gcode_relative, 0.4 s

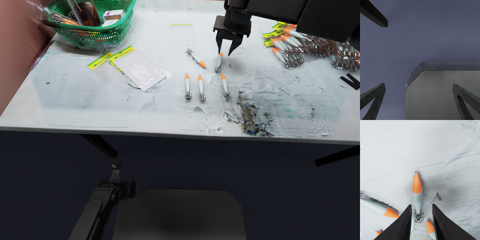R 681 -126 47, 0 0 -100, -24 -97 1, 29. L 303 255 -346, 35 -1 -94, -1 -100 1, 99. Base. Camera 220 22 400, 48 -1 -88, 2 -100 2

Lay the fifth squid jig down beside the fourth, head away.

T1 G91 G1 X0.4 Y-1.7 Z-6.1 A-0.1 B0.0 C-0.2 S30.1
